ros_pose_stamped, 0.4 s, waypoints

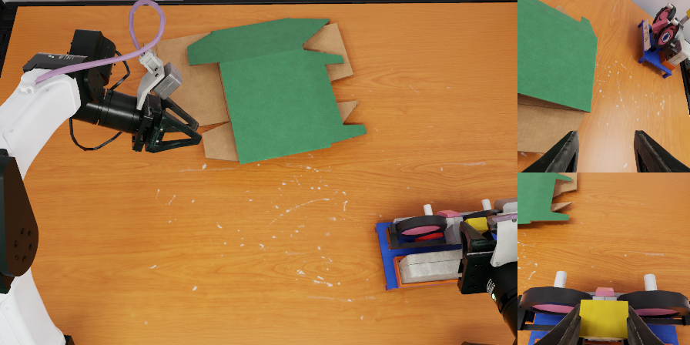R 201 -298 162, 83 7 -55, 9 -100 0, 26. L 371 115 139, -6 -89 -46, -83 -21 51, 38. Camera -7 -6 850, 40 2 -92, 0 -100 -2
right_pose: {position: {x: 0.2010, y: -0.2980, z: 0.1616}, orientation: {x: -0.879, y: -0.039, z: -0.475, w: 0.021}}
right_gripper: {position: 0.0260}
left_pose: {position: {x: 0.3711, y: 0.1145, z: 0.1390}, orientation: {x: 0.745, y: -0.417, z: 0.225, w: 0.469}}
left_gripper: {position: 0.0382}

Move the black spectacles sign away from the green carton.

right_pose: {position: {x: 0.1990, y: -0.3486, z: 0.1544}, orientation: {x: -0.883, y: 0.064, z: -0.463, w: -0.034}}
right_gripper: {position: 0.0156}
left_pose: {position: {x: 0.4175, y: 0.1501, z: 0.1298}, orientation: {x: 0.814, y: -0.299, z: 0.209, w: 0.452}}
left_gripper: {position: 0.0381}
